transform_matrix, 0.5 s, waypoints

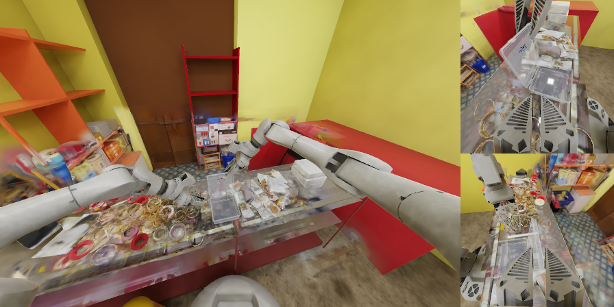R 601 47 175, 1 59 -81, 100 5 5, 31. L 492 171 87, 34 -51 -79, -85 -53 -2, 20. Base. Camera 50 26 671, 84 0 -54, -1 -100 0
right matrix: -0.074 0.997 0.010 0.601 0.804 0.053 0.592 0.047 0.590 0.052 -0.806 0.175; gripper: 0.031
left matrix: 0.407 -0.848 0.340 0.492 -0.676 -0.530 -0.512 0.171 0.615 -0.021 -0.789 0.087; gripper: 0.020
base: 0.000 0.000 0.000

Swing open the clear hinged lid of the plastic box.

right matrix: -0.073 0.997 0.011 0.601 0.804 0.052 0.592 0.047 0.590 0.052 -0.806 0.175
left matrix: 0.800 -0.451 0.396 0.617 -0.407 -0.893 -0.193 0.256 0.441 -0.006 -0.898 0.061
